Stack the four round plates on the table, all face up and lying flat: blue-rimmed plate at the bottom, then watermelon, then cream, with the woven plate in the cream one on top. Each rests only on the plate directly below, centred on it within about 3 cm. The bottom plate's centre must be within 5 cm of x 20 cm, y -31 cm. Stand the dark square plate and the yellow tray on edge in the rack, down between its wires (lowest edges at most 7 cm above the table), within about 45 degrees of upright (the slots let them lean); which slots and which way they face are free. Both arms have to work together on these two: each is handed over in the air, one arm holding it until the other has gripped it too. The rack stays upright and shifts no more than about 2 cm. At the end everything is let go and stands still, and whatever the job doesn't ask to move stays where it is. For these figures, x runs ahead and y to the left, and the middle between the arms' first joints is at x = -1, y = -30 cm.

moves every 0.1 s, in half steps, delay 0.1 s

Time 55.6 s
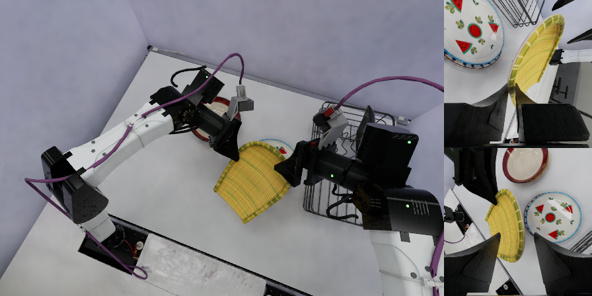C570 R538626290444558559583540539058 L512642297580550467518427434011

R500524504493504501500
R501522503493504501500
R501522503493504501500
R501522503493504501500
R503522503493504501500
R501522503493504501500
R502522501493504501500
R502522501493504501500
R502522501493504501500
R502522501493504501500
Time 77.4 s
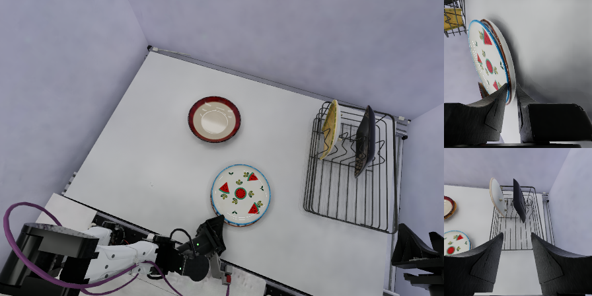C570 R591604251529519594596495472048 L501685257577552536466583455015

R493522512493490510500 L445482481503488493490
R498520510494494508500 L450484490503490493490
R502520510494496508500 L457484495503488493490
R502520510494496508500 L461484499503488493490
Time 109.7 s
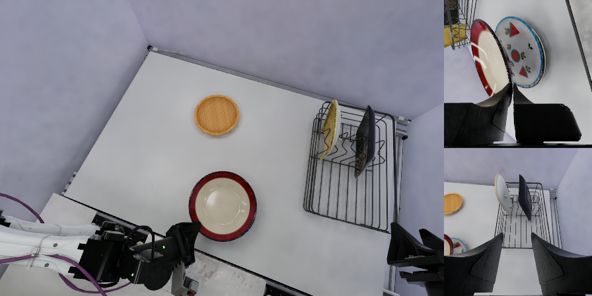C570 R589607253523523595597500476048 L485660252575564515447572456006

L504494500
L509518495500500496495
L514544493500500494495
L514544493
L507570494
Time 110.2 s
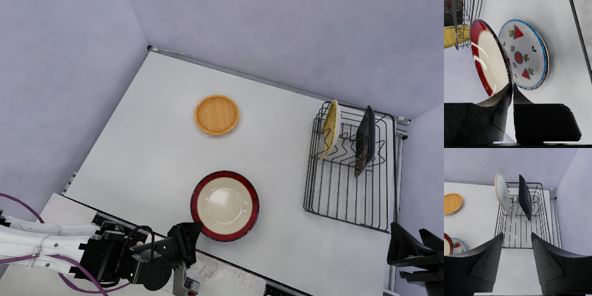C570 R589607253523523595597500476048 L487660252578561515451575455006

L500578494
L500572496501500503495
L496568494
L495558496
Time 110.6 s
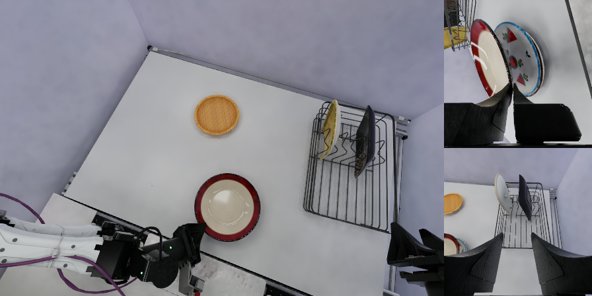C570 R589607253523523595597500476048 L488667251578561516450575456006

L494552498
L492546499
L489544500
L487546501
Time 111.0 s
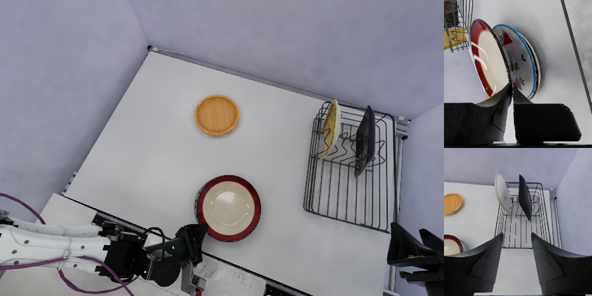C570 R589607253523523595597500476048 L489671251579559516452576456006

L485550500
L483554499500500506495
L480552500501500507495
L480546500500500506495
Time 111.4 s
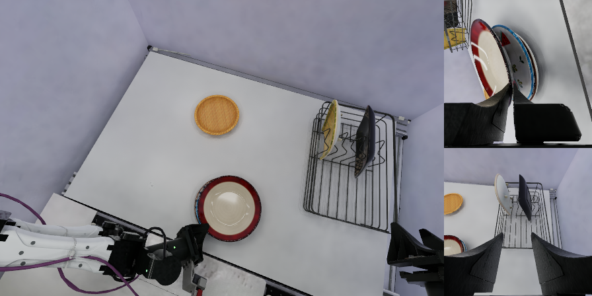C570 R589607253523523595597500476048 L490673251579559516453576456006

L483538499500500506495
L483534499500500506495
L483534499500500506495
L480534500501500509495
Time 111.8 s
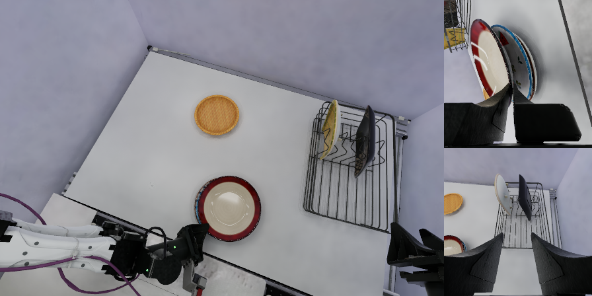C570 R589607253523523595597500476048 L490674251580558516453577456006

L480536500501500509495
L478536500501500509495
L478536500501500509495
L478536500501500509495
L480536500500500511495
L480538500500500511495
L480534500500500511495
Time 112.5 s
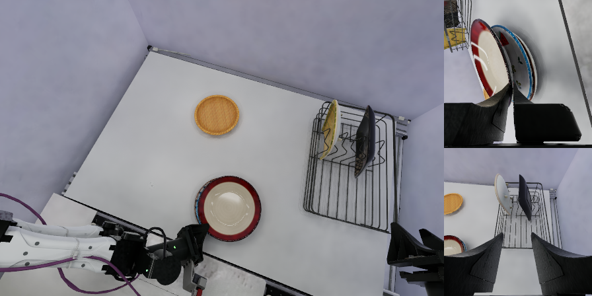C570 R589607253523523595597500476048 L490674251580558516453577456006

L482530501499500508495
L483528499500500506495
L483528499500500506495
L483526499500500506495
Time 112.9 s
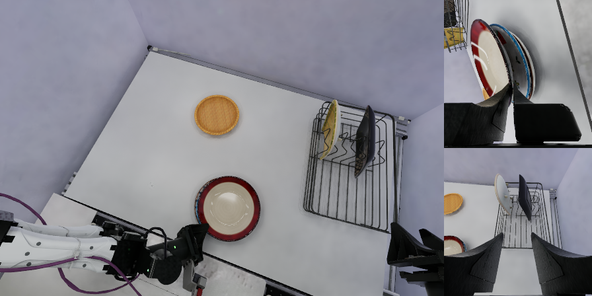C570 R589607253523523595597500476048 L489675251579559516452576456006

L485524500500500506495
L487522501500500506495
L487522501500500506495
L487522501500500506495
L487522501500500506495
L487522501500500506495
L487522501
L489518500
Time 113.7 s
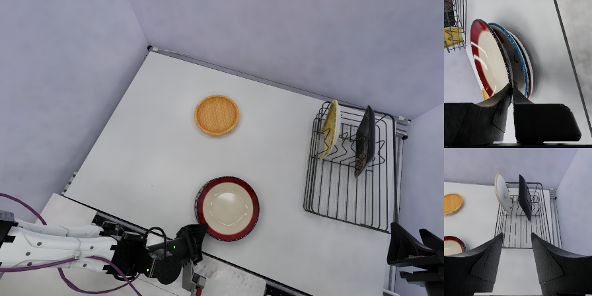C570 R589607253523523595597500476048 L488676251579559516452576457006

L492514499
L492514499
L492514499
L492514499498500506527
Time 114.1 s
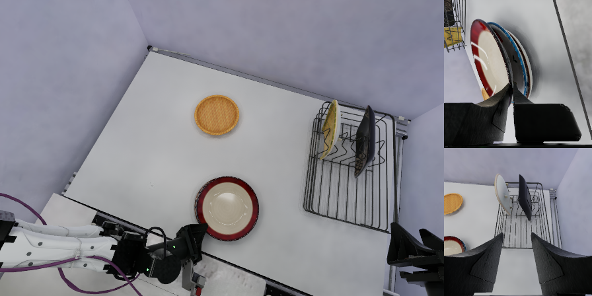C570 R589607253523523595597500476048 L488676251579559516452576457006

L491514501498500506527
L490516498500502506523
L483526495499504513500
L478532495497504516500
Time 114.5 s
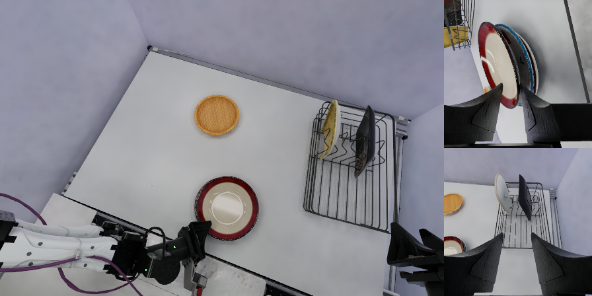C570 R589607253523523595597500476048 L490674251582555518457579456032

L476536494499504519500
L476536494499504519500
L472532490499504519500
L467528486497504518500
L449508476497504518500
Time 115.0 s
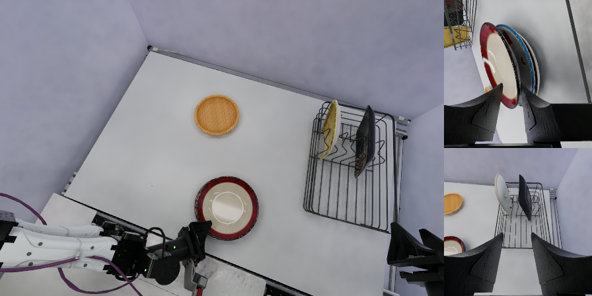C570 R589607253523523595597500476048 L490673251582554518458579457032

L431490469497500518500
L428468491499492519500
L435456520500482520500
L451456575503470523500
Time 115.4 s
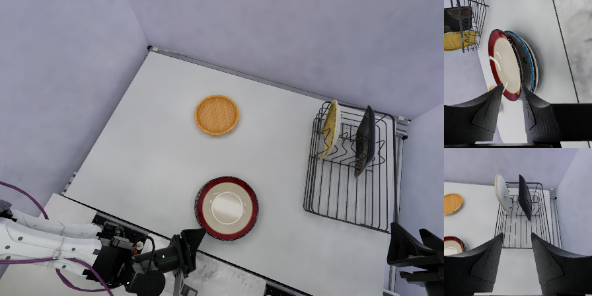C570 R589607253523523595597500476048 L486665246585550516461581457032

L460462611504462526500
L466490622502462531500
L471508609499470532500
L481524587495480533500
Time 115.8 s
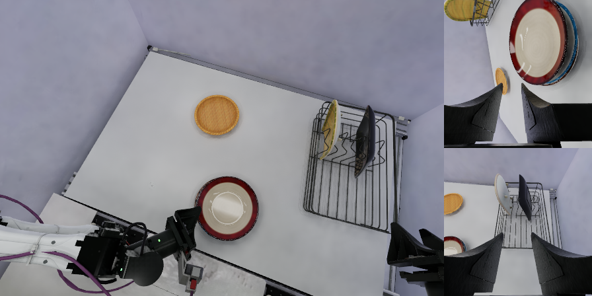C570 R589607253523523595597500476048 L485653263580547536474583450032

L485536552493492532500
L492542549490494528500
L499544549487494525500
L504546567484490522500
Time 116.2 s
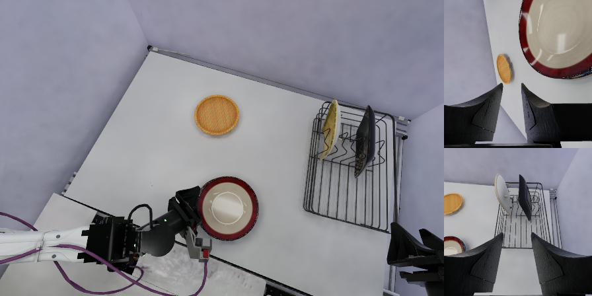C570 R589607253523523595597500476048 L484653276572551547476582448032

L506538552484492517500
L513536547484494513500
L517536548484496508500
L519542562484492508500
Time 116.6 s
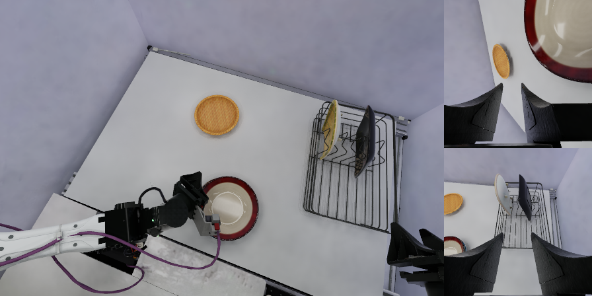C570 R589607253523523595597500476048 L484657288564556553477580444032

L512540553484494508500
L517540548484496508500
L518540549484496506500
L519546564485492505500
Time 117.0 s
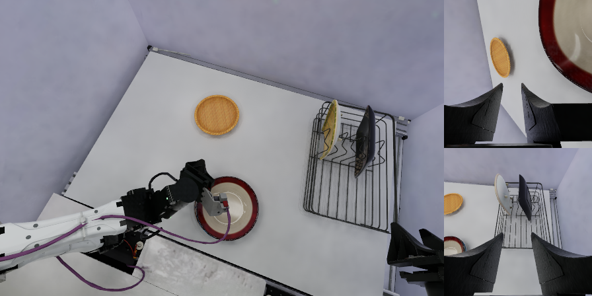C570 R589607253523523595597500476048 L486660299558557558482578440032

L511546550484494506500
L511548550485494505500
L515546552486494503500
L517548563486492503500
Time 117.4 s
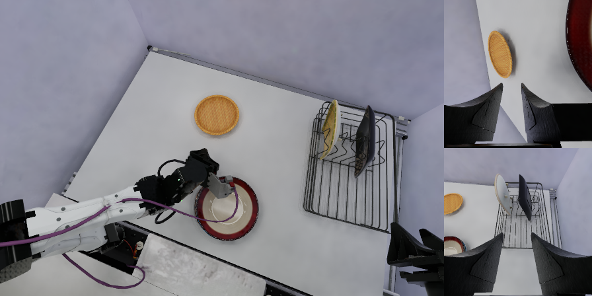C570 R589607253523523595597500476048 L488665310553558562487578439032

L511548552487494505500
L511544541487494505500
L511538531488496503500
L511536531488496503500
